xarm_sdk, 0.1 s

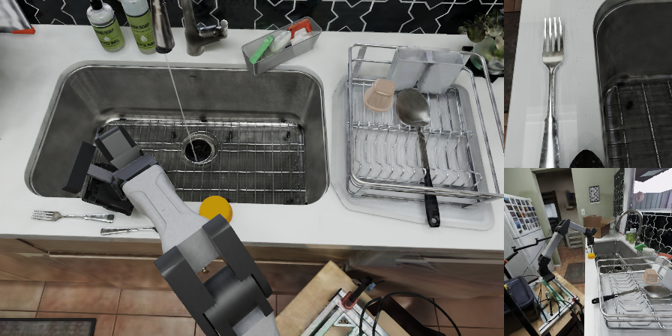R 560 17 267, 52 47 -71, 66 -75 -1, 28. Camera 150 0 1001, 33 -31 -89, -69 -73 0
arm.set_servo_cartesian([559.7, 17.5, 267.4, -179.0, -44.9, 40.6])
arm.set_gripper_position(325)

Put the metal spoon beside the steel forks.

arm.set_gripper_position(276)
